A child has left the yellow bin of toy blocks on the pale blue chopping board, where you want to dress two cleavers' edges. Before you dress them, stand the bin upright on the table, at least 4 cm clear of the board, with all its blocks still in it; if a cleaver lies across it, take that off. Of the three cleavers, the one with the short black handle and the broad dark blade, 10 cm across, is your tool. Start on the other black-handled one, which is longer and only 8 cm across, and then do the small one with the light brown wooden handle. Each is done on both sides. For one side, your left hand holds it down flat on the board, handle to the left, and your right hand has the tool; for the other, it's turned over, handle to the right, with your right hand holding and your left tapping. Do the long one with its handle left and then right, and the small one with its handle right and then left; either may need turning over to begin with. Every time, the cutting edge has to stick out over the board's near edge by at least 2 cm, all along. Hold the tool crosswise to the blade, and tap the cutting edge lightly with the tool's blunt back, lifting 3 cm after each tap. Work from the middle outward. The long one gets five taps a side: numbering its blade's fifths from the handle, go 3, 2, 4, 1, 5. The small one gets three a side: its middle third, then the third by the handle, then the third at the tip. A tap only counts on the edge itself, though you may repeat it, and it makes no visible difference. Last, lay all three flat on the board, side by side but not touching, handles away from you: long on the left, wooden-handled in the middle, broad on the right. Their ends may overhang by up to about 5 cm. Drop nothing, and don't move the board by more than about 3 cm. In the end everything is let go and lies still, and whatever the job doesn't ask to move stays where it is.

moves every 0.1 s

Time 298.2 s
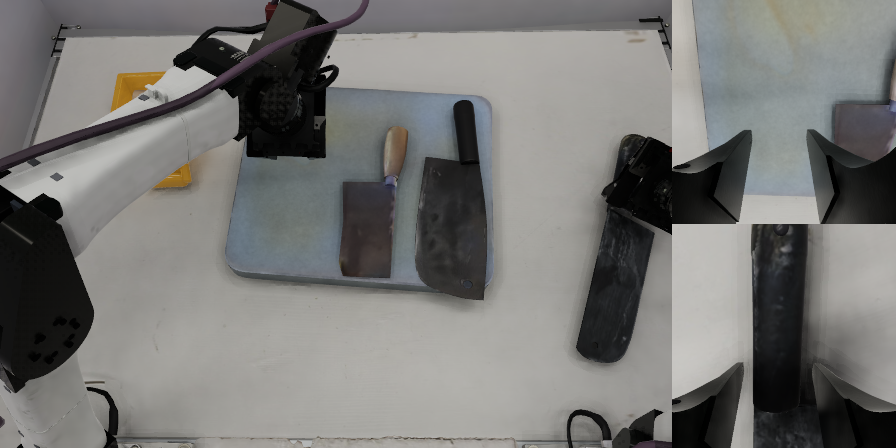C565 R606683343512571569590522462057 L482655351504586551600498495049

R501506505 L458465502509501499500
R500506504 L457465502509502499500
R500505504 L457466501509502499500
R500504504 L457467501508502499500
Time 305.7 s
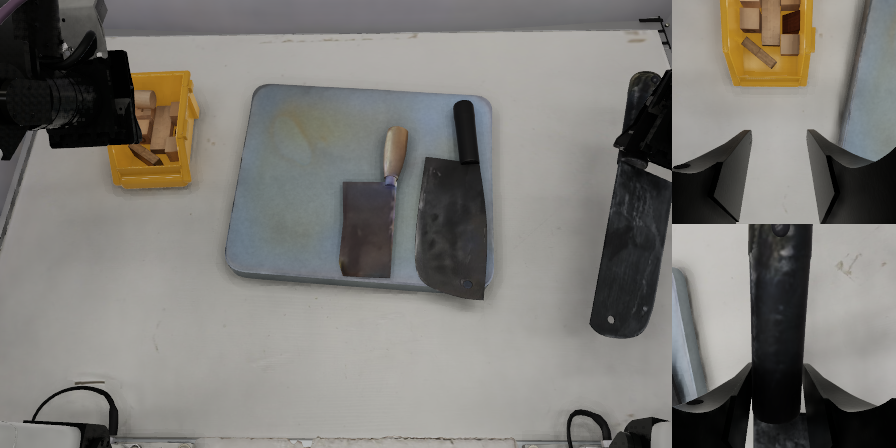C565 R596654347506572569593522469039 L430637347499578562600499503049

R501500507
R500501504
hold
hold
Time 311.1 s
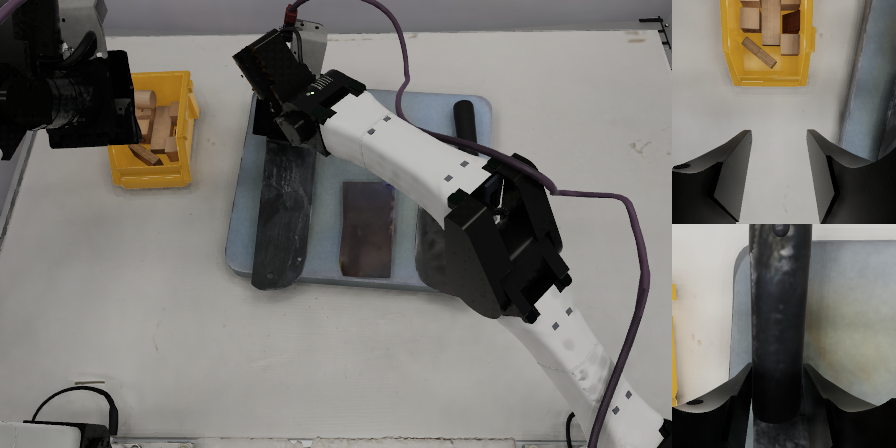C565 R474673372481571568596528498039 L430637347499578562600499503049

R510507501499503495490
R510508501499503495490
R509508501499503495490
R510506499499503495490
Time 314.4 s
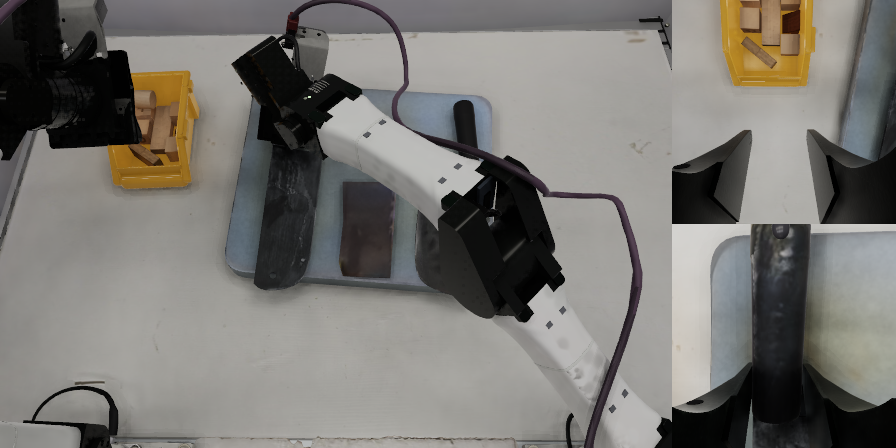C565 R476676372487572569597523494048 L430637347499578562600499503049

R499500499500499501521
R499506498
R500518497497499498500
R502527496496499497500
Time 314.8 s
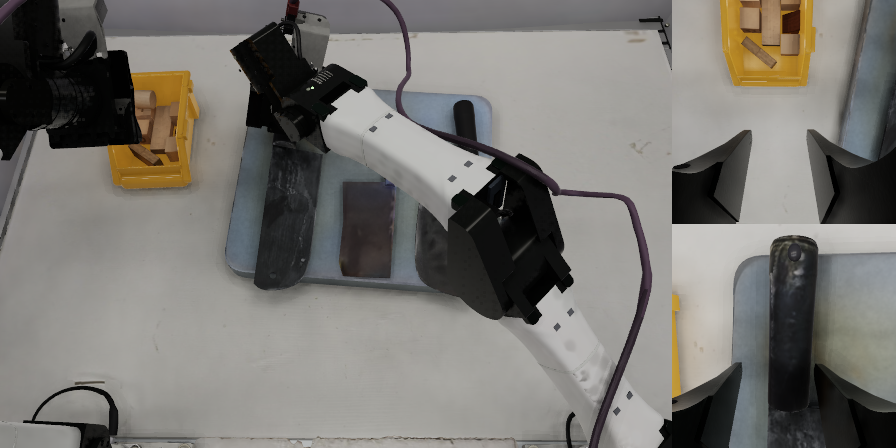C565 R475669373485569571596526495060 L430637347499578562600499503049

R502526496495499497500
R503515490495499497500
R504502484496499497500
R506482476497500497500
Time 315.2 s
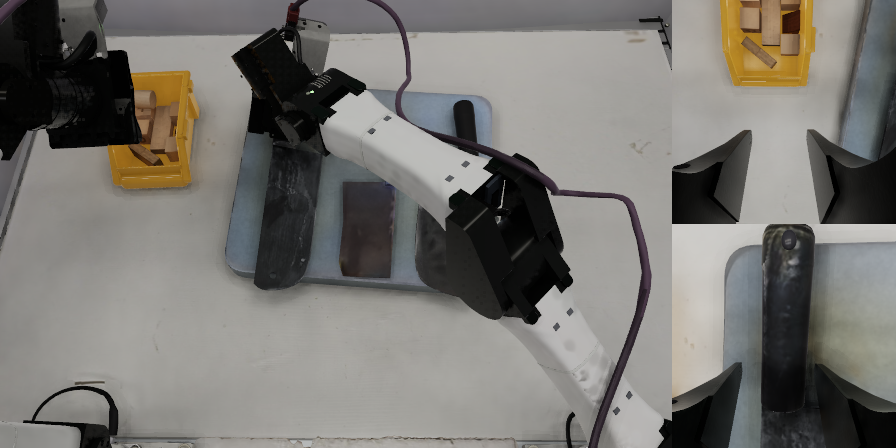C565 R476674371486572568597523495060 L430637347499578562600499503049

R508460472
R515440475501500500500
R524434477502499500500
R527449484
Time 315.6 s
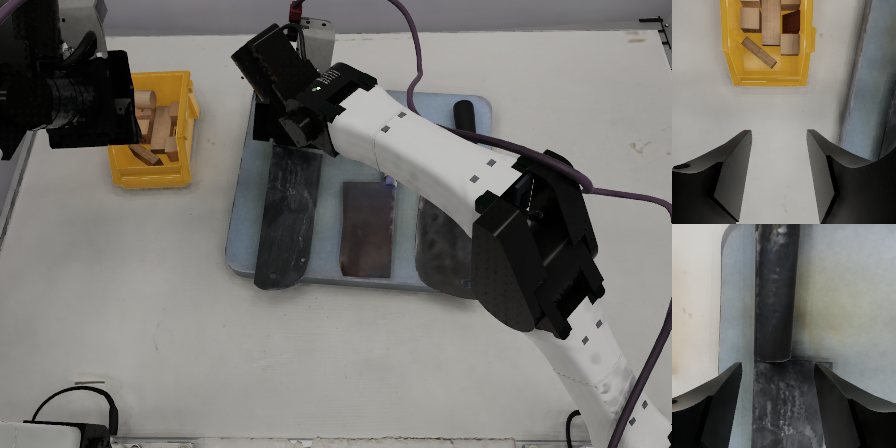C565 R480663363486573567598521497059 L430637347499578562600499503049

R532465487501500498500
R539479490500500497500
R546486490499500496500
R547479493501500498500
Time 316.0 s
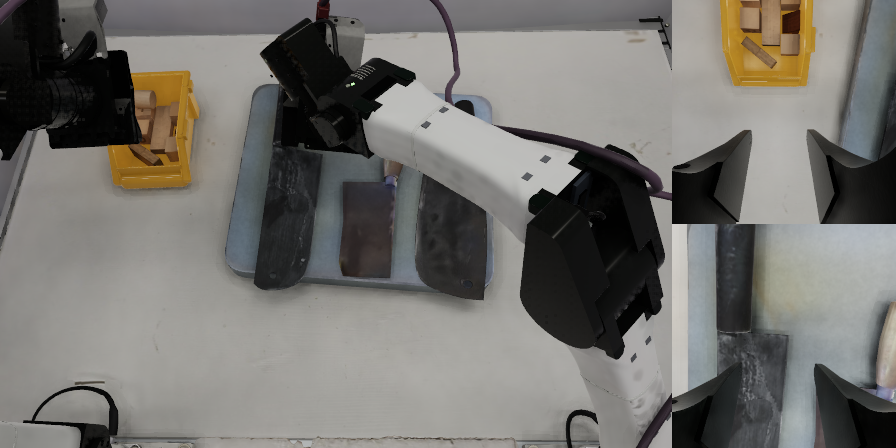C565 R490661358490576564599516497059 L430637347499578562600499503049

R543469496503499501500
R540465496504498502500
R539467496504498502500
R540472496504498501500
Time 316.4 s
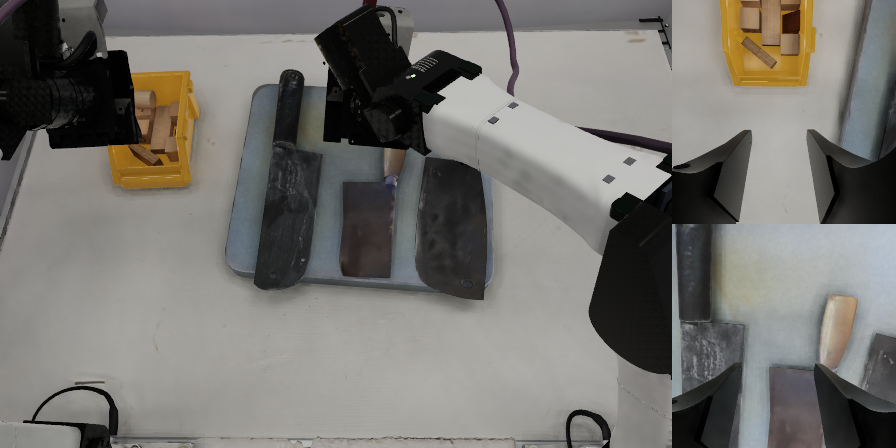C565 R506654355491576565599514497059 L430637347499578562600499503049

R541478495503498500500
R542479494502498499500
R542479494502497500500
R541478494502497500500
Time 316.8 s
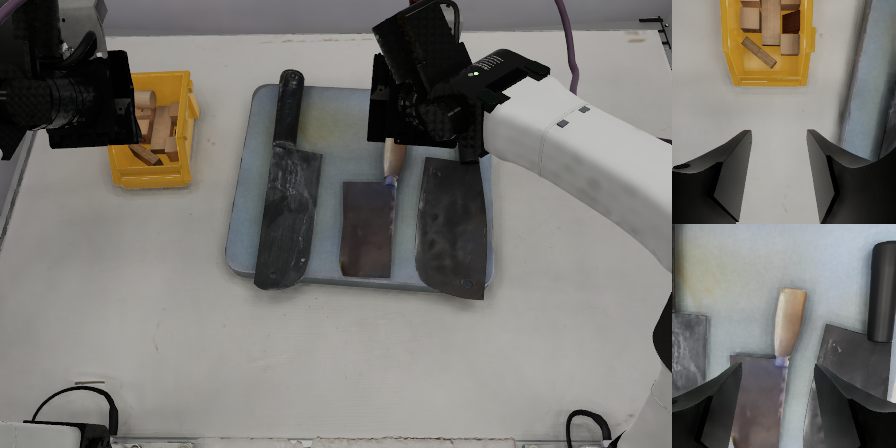C565 R520651352492576564599512498059 L430637347499578562600499503049

R542479493502497500500
R541479493502497499500
R541482492502497499500
R541483492501497498500
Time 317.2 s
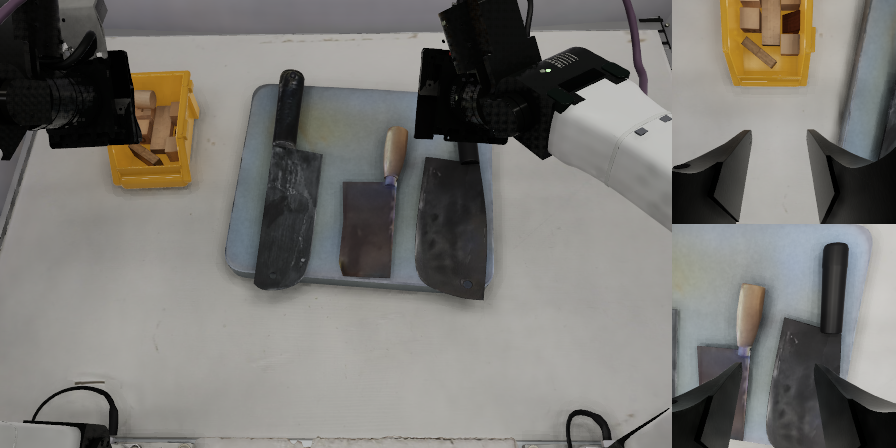C565 R532647350493576565599511499059 L430637347499578562600499503049

R543484491500497498500
R542485491500497498500
R544487487499496497500
R543488485498496496500
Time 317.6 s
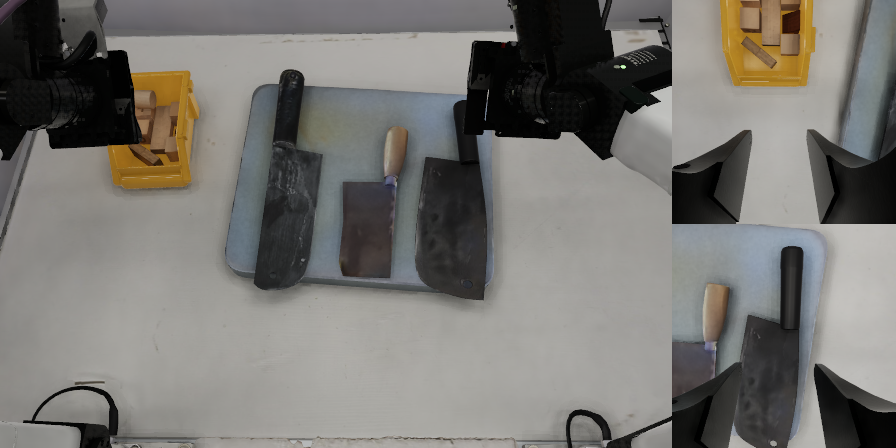C565 R548642349494575566600509499059 L430637347499578562600499503049

R540489486498496496500
R528491488498496497500
R523494489497496497500
R519496489496495497500
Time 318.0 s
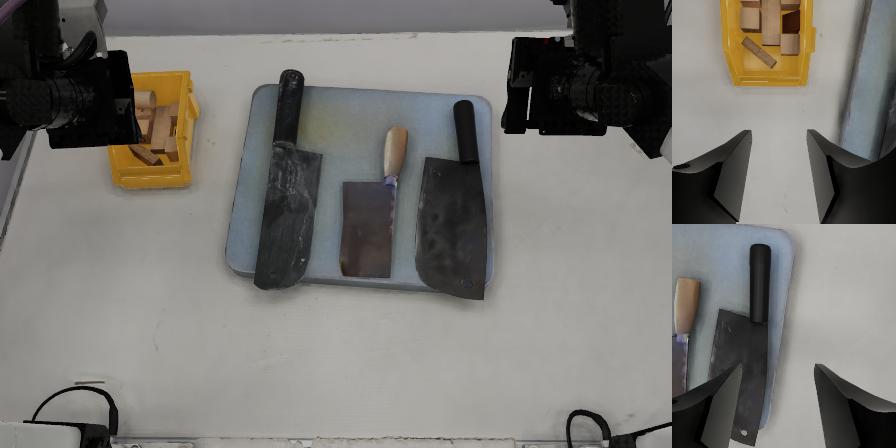C565 R557639347495575566600505501059 L430637347499578562600499503049

R519496489496496497500
R518493491498497497500
R514491492499497498500
R511490494
